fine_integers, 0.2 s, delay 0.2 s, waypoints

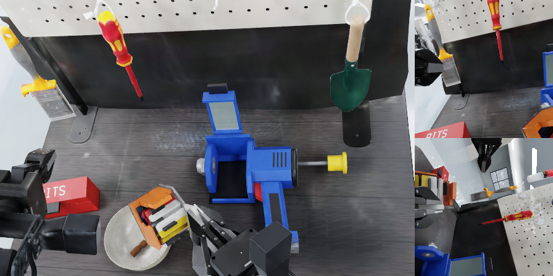R 417 -15 166, 67 74 -6, 70 -65 -29, 7. L 472 216 249, 91 9 -40, -41 14 -90, 0. Camera 154 -200 856, 49 23 -84, 12 -97 -19
41677,-1515,16607,-17983,-5046,-14918,716,47186,21602,24894,-14105,15322,-8132,0

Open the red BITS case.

42028,-2760,16742,-18057,-431,-12082,0,44141,23905,21181,-18123,12229,-10382,0
